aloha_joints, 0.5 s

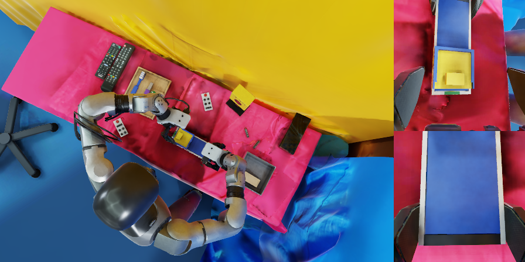R joints -60 -45 62 22 19 1 60, 266 -69 18, -11 59 -80, 99 16 -2, 66. L joints -91 68 -84 -7 -70 37 -45, 250 57 117, -11 -64 -76, -95 -16 28, 81. Camera 184 -74 1131, 11 8 -99, 62 -78 0
[-1.588, 1.188, -1.467, -0.116, -1.216, 0.650, -0.783, 0.99, -1.050, -0.787, 1.081, 0.389, 0.331, 0.024, 1.052, 0.81]

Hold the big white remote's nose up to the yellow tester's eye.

[-1.505, 1.065, -1.436, 0.256, -1.399, 0.613, -1.083, 1.00, -1.050, -0.787, 1.081, 0.389, 0.331, 0.024, 1.052, 0.31]
